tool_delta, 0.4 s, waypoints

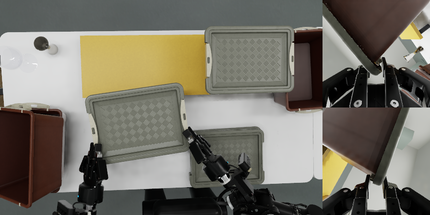R 151 818 -119, -61 11 78, -36 -92 -15, 24. L -133 823 -162, 10 8 99, -62 78 0, 25. Camera 1033, 8 100 -5, 100 -8 0

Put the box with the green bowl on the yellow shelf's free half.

R427497615509494506476 L454499660501511501475
